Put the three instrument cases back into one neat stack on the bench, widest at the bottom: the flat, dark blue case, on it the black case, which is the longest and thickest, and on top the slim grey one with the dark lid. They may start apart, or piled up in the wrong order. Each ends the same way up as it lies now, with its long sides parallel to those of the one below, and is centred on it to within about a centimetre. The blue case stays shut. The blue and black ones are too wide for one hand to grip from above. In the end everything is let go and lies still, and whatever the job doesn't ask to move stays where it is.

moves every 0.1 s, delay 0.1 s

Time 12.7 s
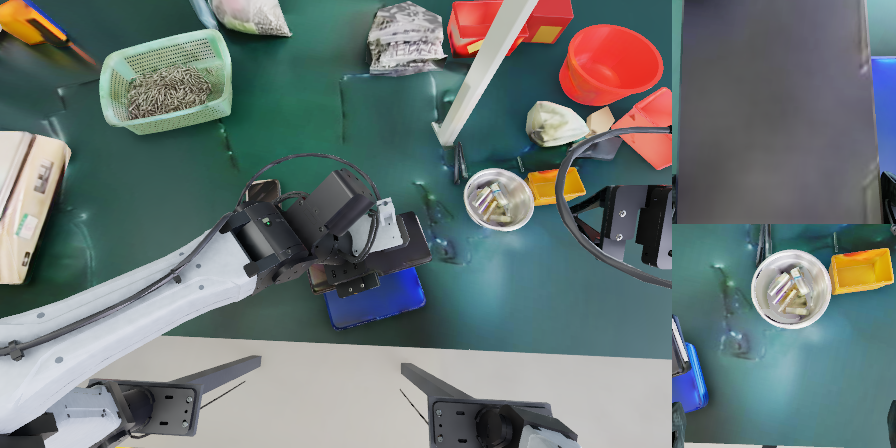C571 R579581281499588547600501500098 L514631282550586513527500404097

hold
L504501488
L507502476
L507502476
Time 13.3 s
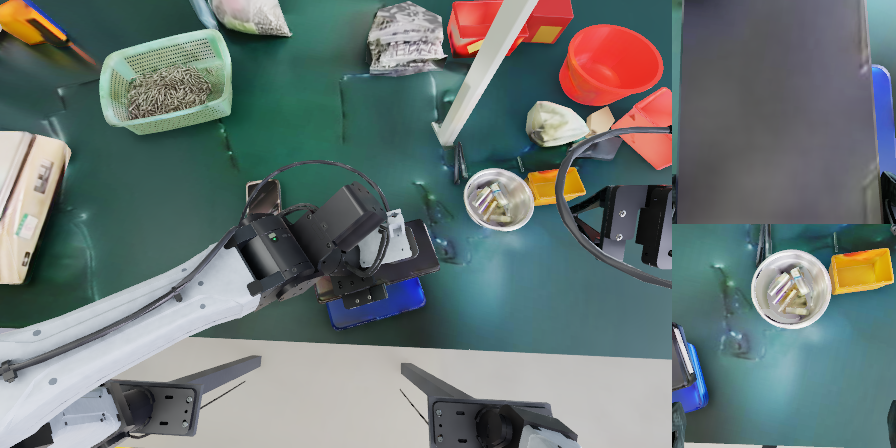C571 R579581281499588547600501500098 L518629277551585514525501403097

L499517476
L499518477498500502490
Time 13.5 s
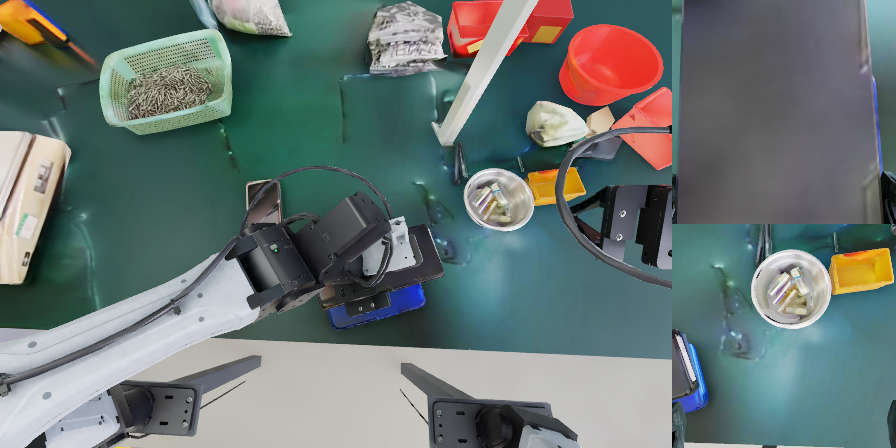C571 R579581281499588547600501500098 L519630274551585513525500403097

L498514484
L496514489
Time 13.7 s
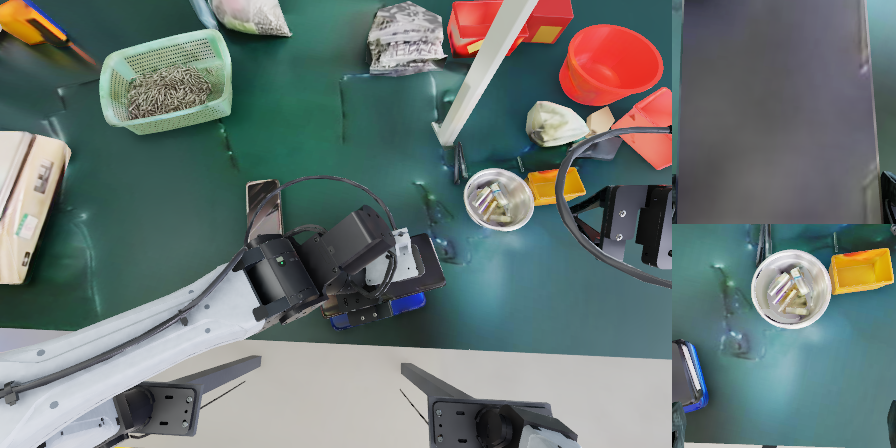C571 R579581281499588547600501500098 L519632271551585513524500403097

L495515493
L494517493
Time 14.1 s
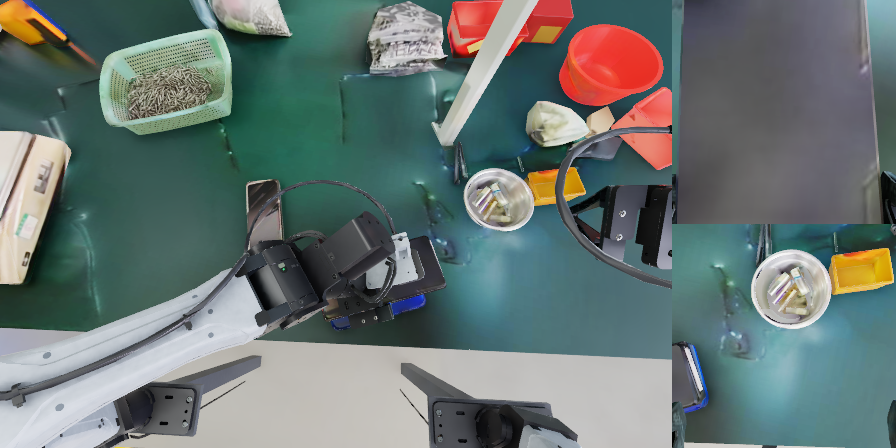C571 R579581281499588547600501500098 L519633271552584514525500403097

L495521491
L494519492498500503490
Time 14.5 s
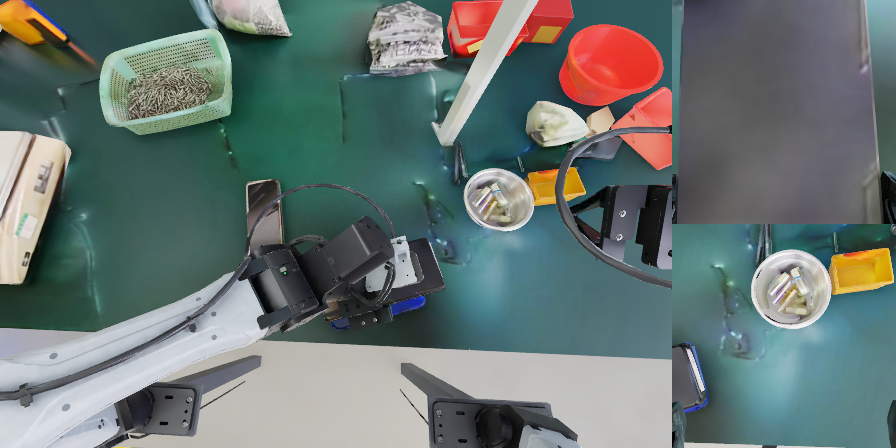C571 R579581281499588547600501500098 L520634271552584514525501403097

L494516493498500503490
L494516493498500503490
L494516493498500503490
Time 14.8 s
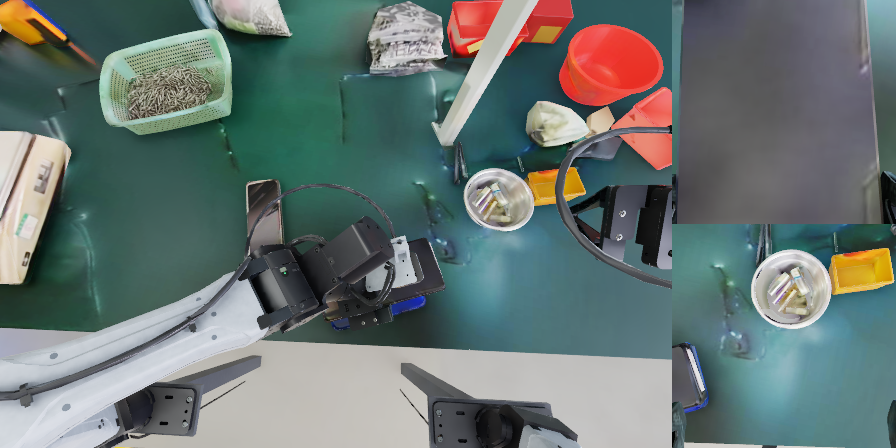C571 R579581281499588547600501500098 L519635271552584514525501403097

L495513494498500503490
L498508496
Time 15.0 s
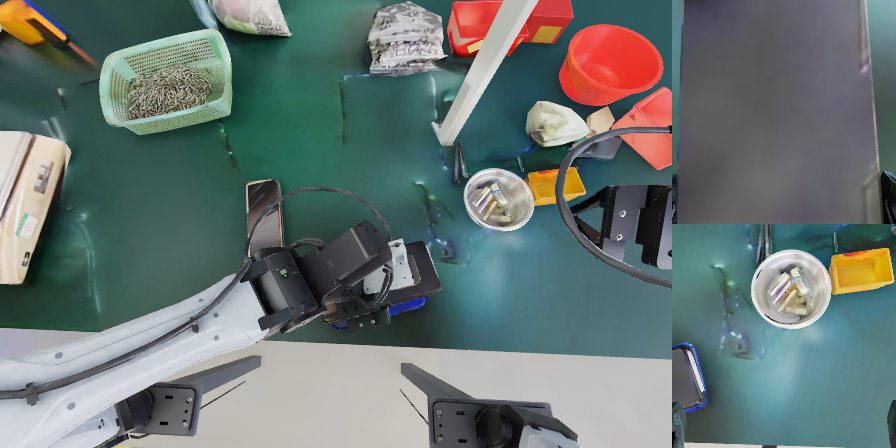C571 R579581281499588547600501500098 L518637269551585513525500403097

L499505499
L499505500
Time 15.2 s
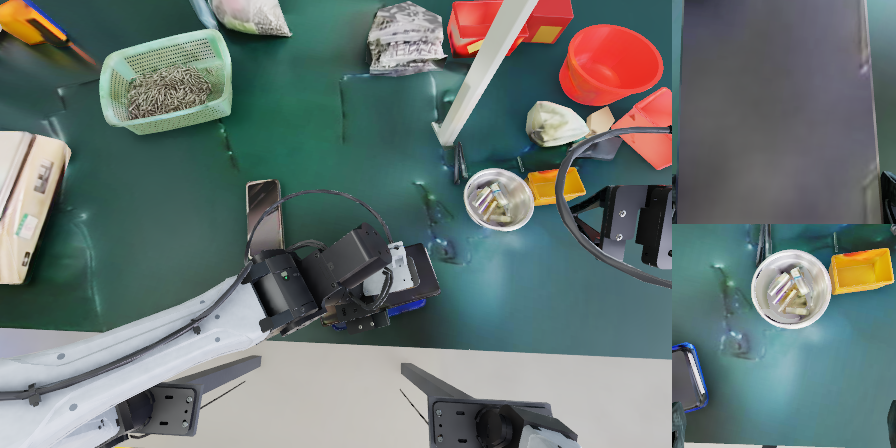C571 R579581281499588547600501500098 L518637269551585513525500403097

L499504500
L500504500
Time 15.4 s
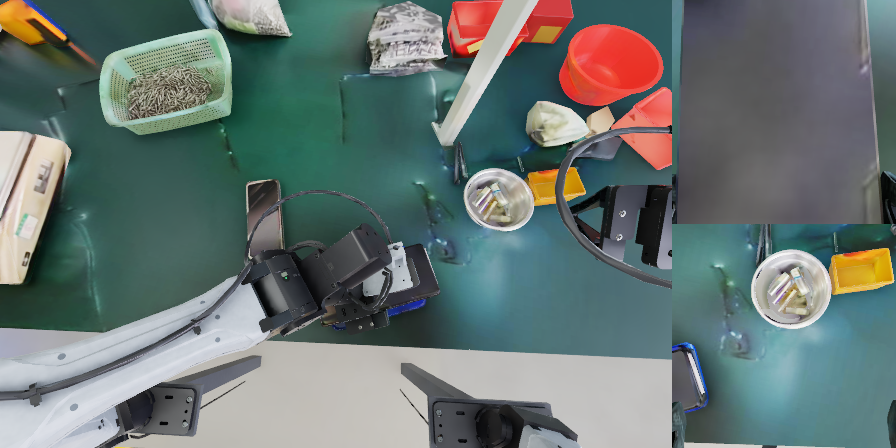C571 R579581281499588547600501500098 L518637269550585513525500403097

L500503500
L500503500
L500503500
L500503500
L500503500
L500503500
L500503500
hold
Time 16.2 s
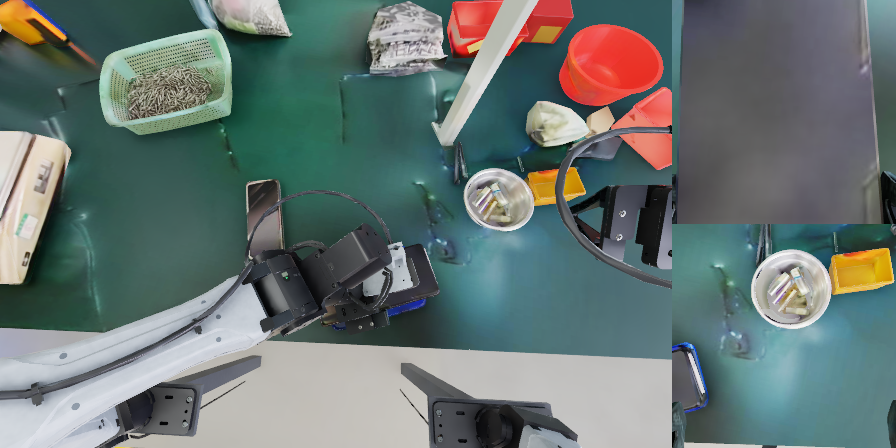C571 R579581281499588547600501500098 L518638269550586513525500403097

hold
hold
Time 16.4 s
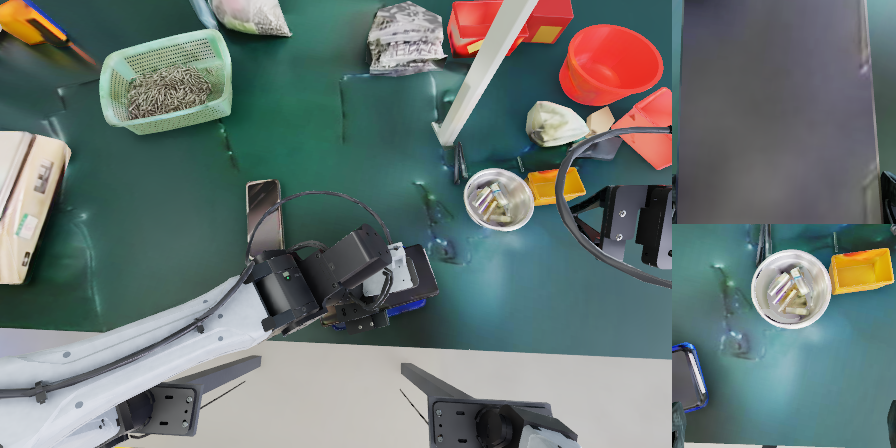C571 R579581281499588547600501500098 L518638269550586513525499403097

hold
L500500500500500500514
hold
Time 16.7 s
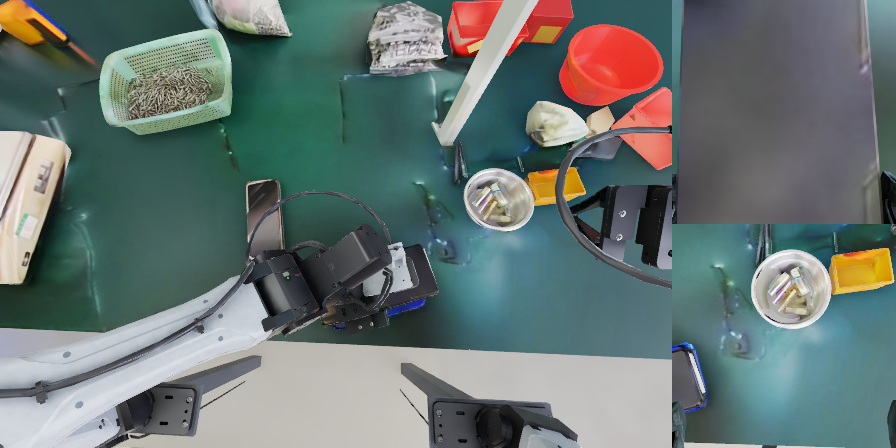C571 R579581281499588547600501500098 L518638269550586513525499403097

hold
L498501499
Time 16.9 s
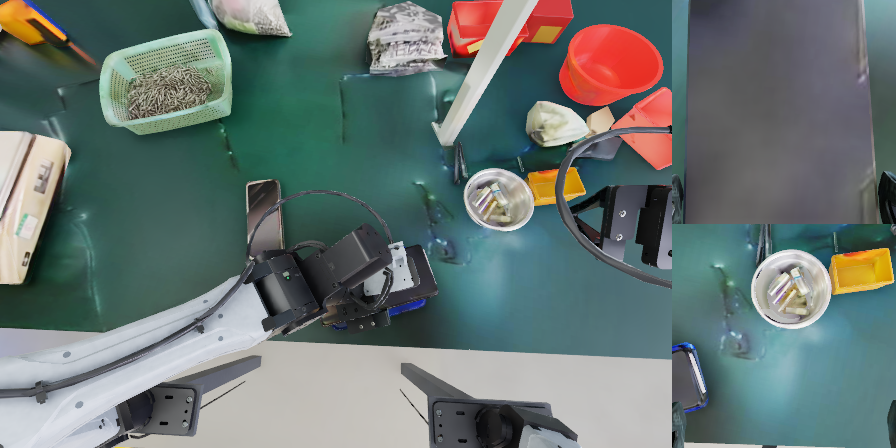C571 R579581281499588547600501500098 L519638269551585513525500403098

L498501499
L498496499500500500500
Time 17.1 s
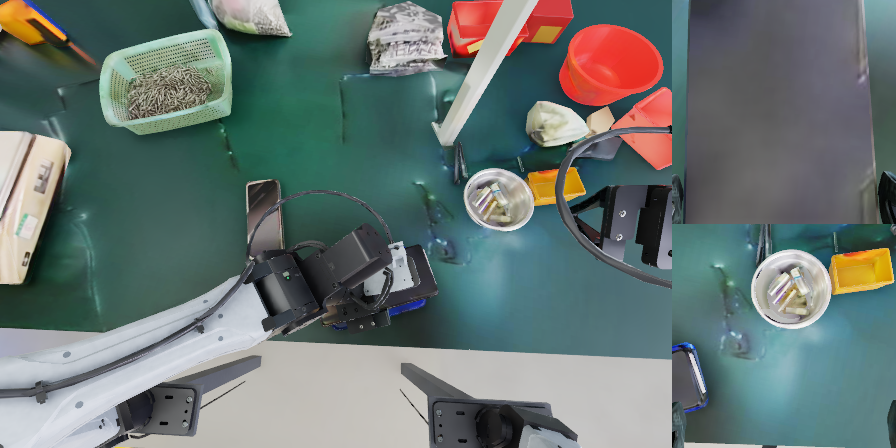C571 R579581281499588547600501500098 L519638269551585513525500403098

L499492499501500499500
L499486499501500497500
L499480499502500496500
L499474499503500495500
L499472499503500494500
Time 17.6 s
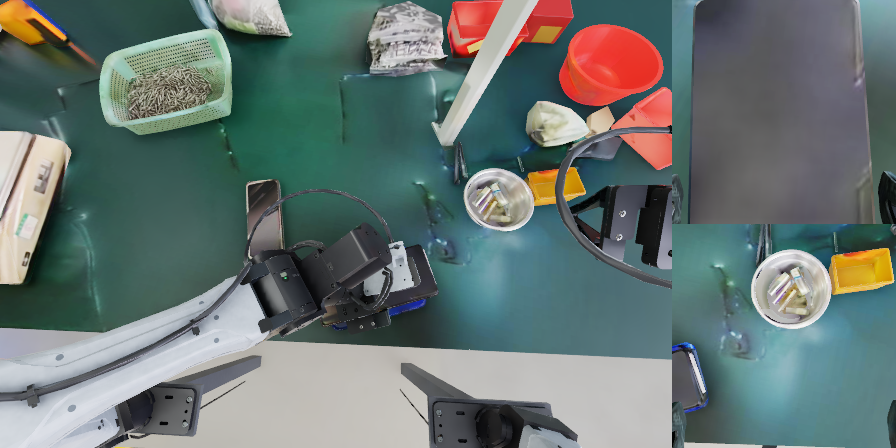C571 R579581281499588547600501500098 L519634270553584514525501403098

L491472504502497496500
L484473508501494497500
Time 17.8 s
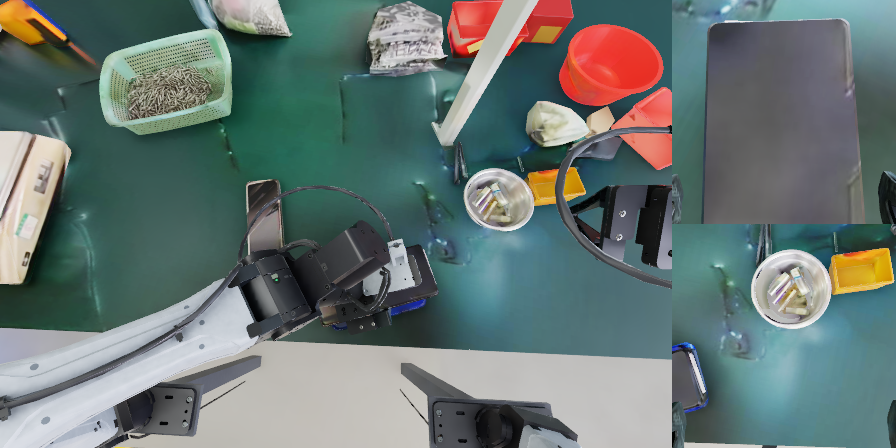C571 R579581281499588547600501500098 L519631270555582515525501403098

L476480515500487498500
L472486520500480498500
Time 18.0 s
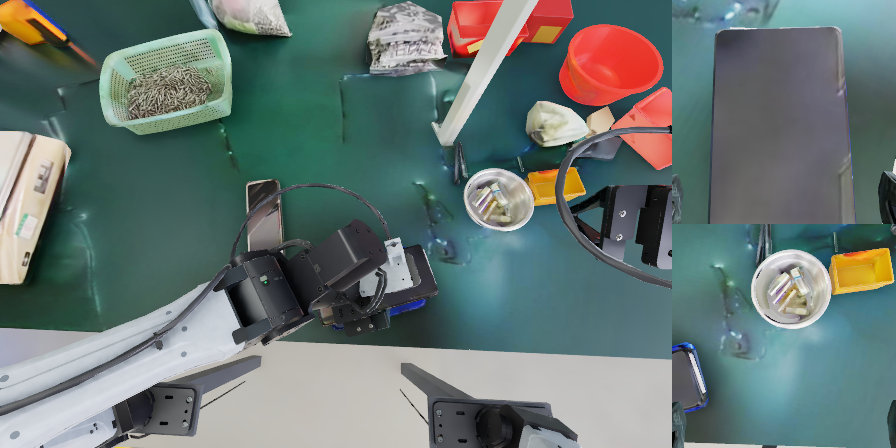C571 R579581281499588547600501500098 L518626269556581517528501404098

L463496526499474500500
L459502528498472500500
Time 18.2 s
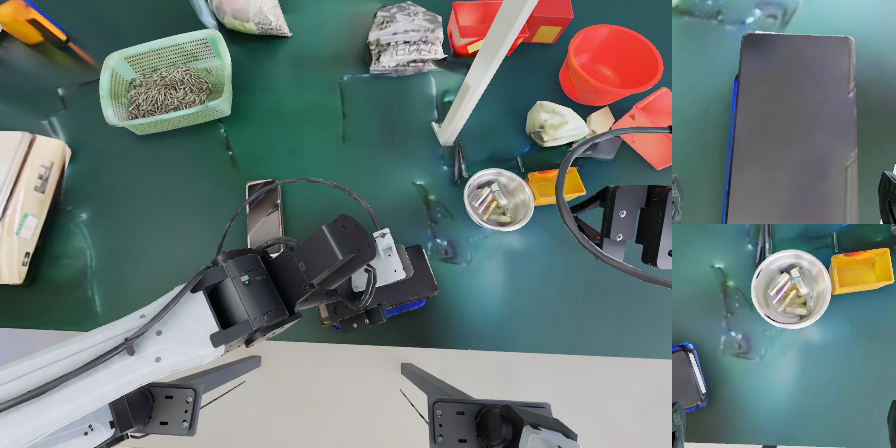C571 R579581281499588547600501500098 L513625272554581522538500407098

L456504531499471499500
L454504532499472499500
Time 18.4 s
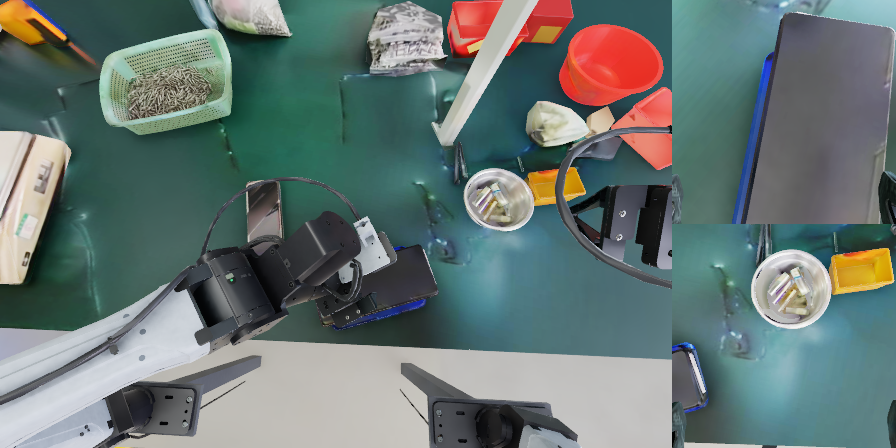C571 R579581281499588547600501500098 L508626276551581528550499413098

L465503525500479500500
L465504524500480499500
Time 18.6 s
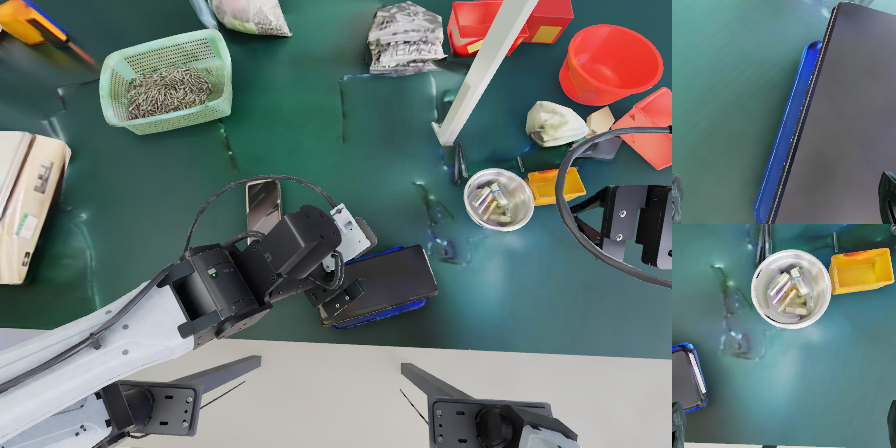C571 R579581281499588547600501500098 L502627281547581534560498420098

L463506525500479499500
L464506523500481500500
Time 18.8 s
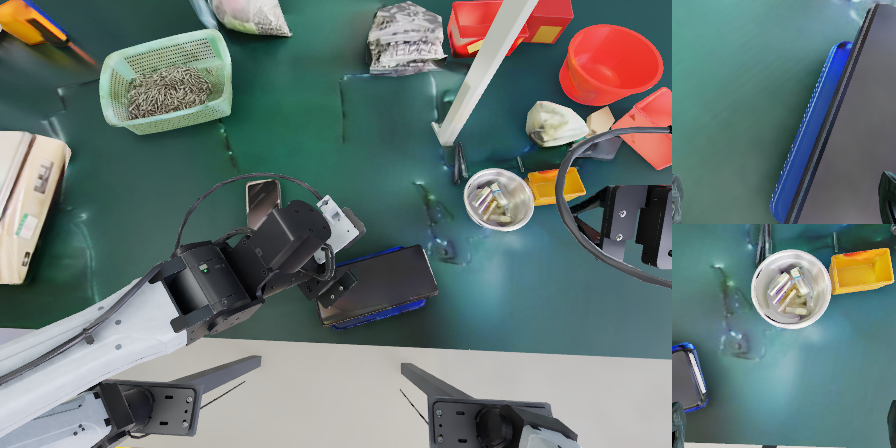C571 R579581281499588547600501500098 L498628283545581537567497425098

L463507524501480500500
L461508524501479499500
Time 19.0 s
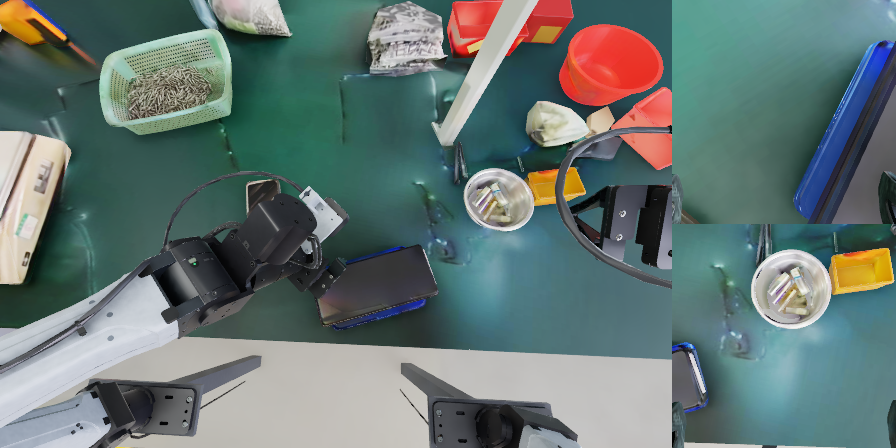C571 R579581281499588547600501500098 L494629287542581541573497432098

L463507522500481500500
L461508523500480500500
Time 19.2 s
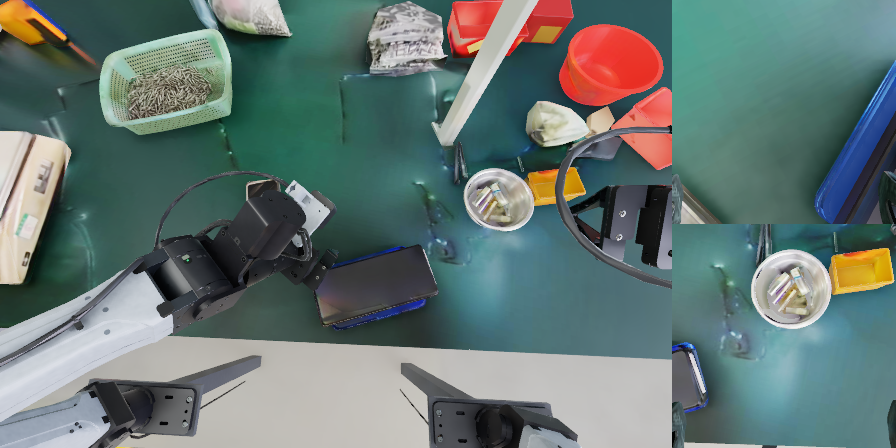C571 R579581281499588547600501500098 L488630290538581545579496439098

L460509524501478499500
L464509519501481500500
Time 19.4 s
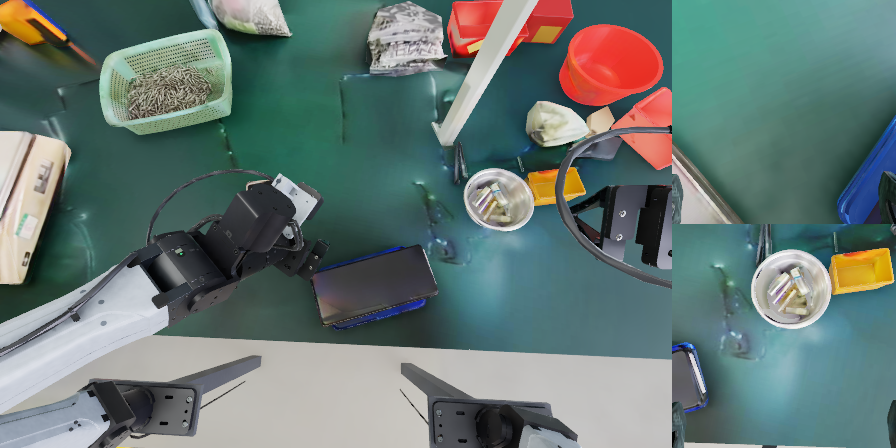C571 R579581281499588547600501500098 L484632294534581548584496447098

L462510519500479500500
L462510521501478499500
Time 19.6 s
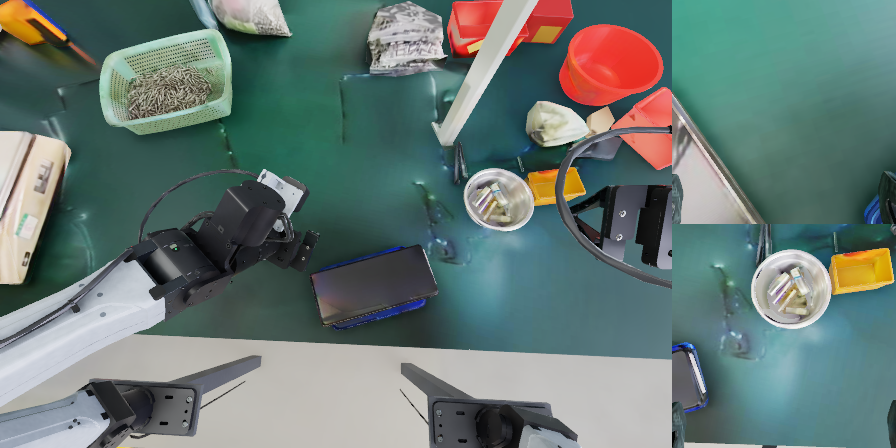C571 R579581281499588547600501500098 L480633296530581551589495454098

L467509518501481500500
L468511515500481500500
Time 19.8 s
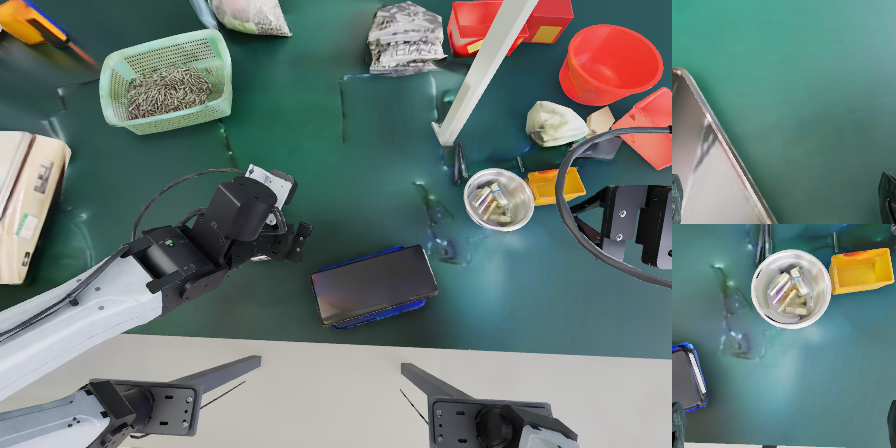C571 R579581281499588547600501500098 L475634300526580554593494464098

L471513513500481501500
L469515513499481501500
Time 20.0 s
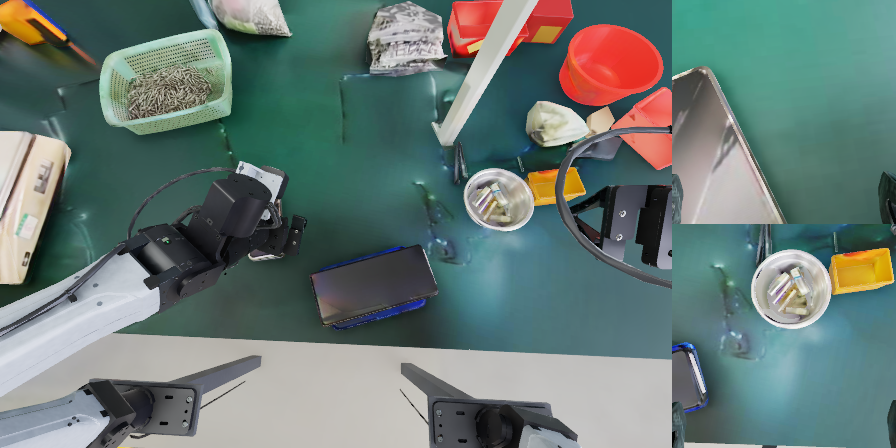C571 R579581281499588547600501500098 L473634302523579557595493470098

L475515509499486502500
L477517507498486502500
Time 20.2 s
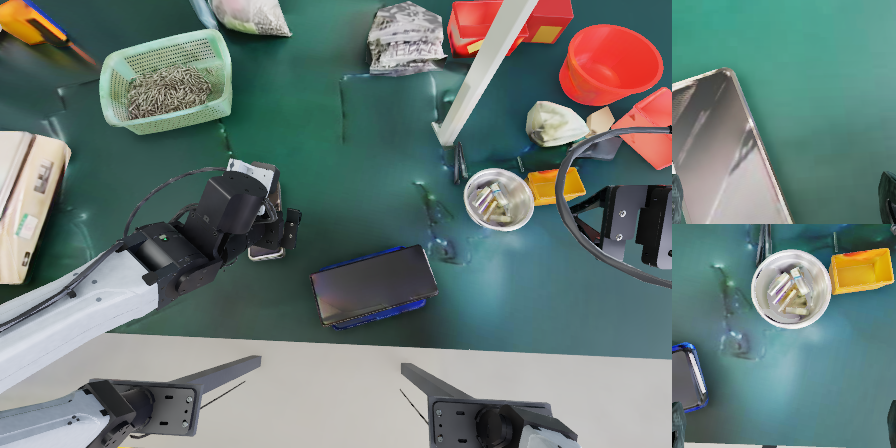C571 R579581281499588547600501500098 L470634304520578559597492477098

L478518506498486502500
L478518506498485502500
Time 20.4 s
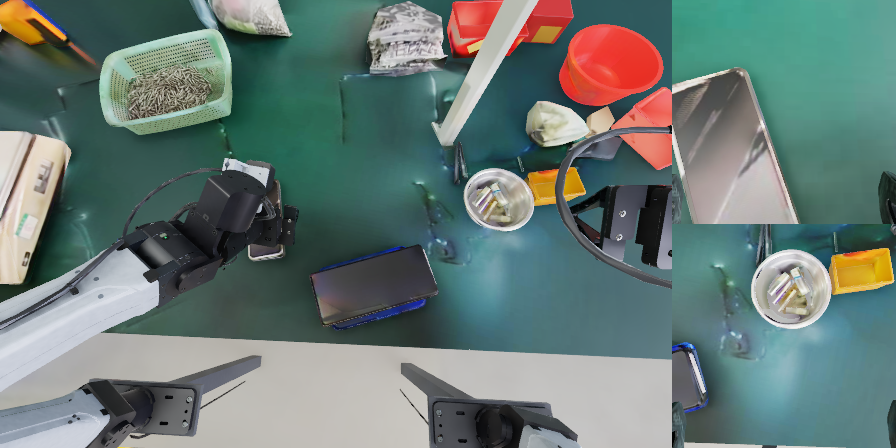C571 R579581281499588547600501500098 L469635305517579559598492482098

L478516506498485503500
L480515505499487503500
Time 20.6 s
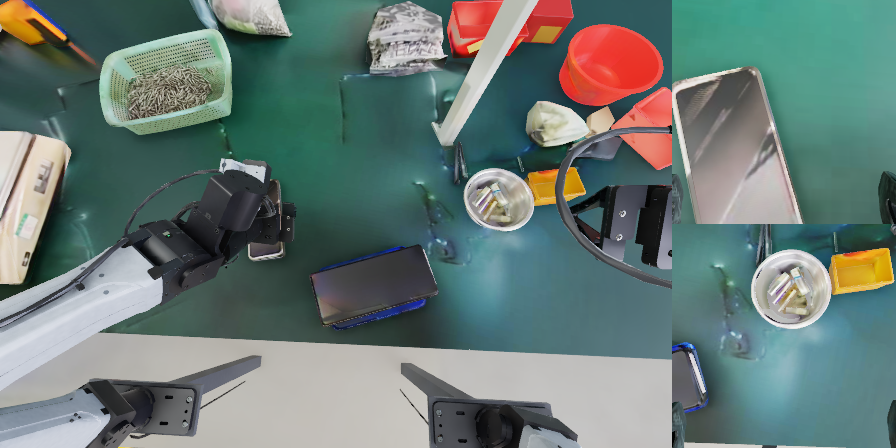C571 R579581281499588547600501500098 L468636305514579560599491488098

L481515505499485502500
L481514506499482502500
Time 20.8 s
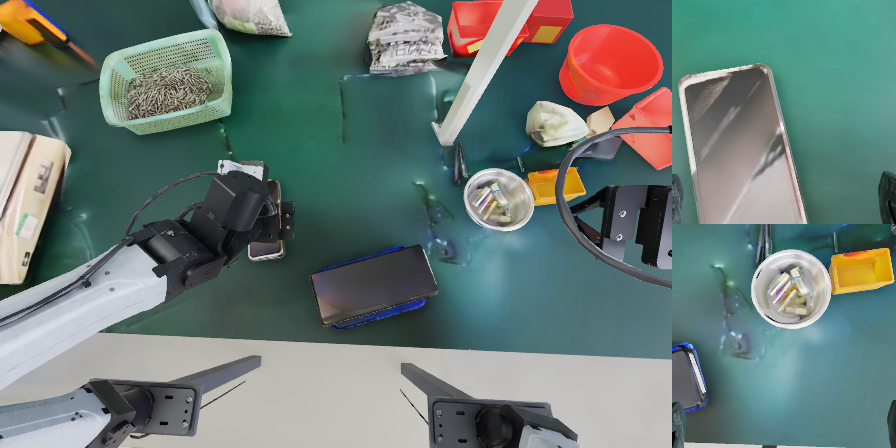C571 R579581281499588547600501500098 L467638306511579560599491493098

L482515506499480502500
L485510505500485502500
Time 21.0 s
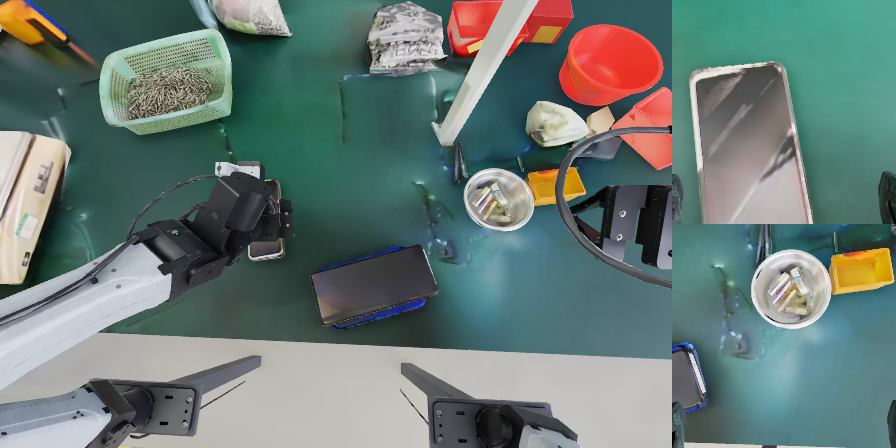C571 R579581281499588547600501500098 L464640306505580560600492502098

L489503506501490501500
L492500506501494501500
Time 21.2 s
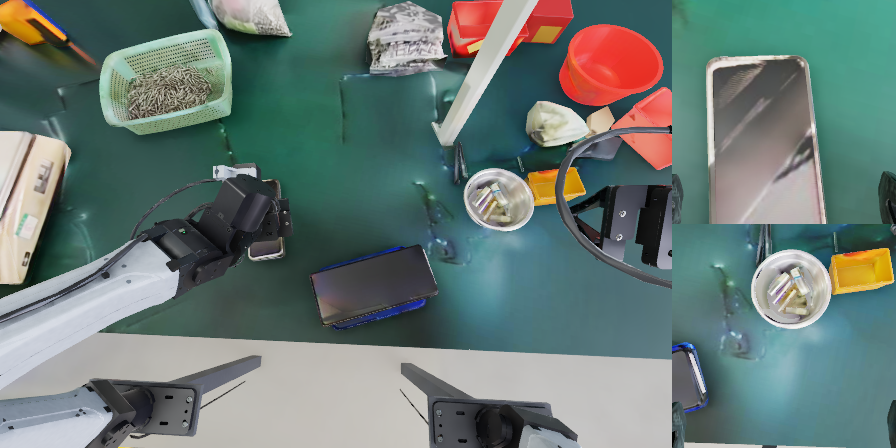C571 R579581281499588547600501500098 L463641306503580560599492507098

L493500505501496502500
L494500505501496502500
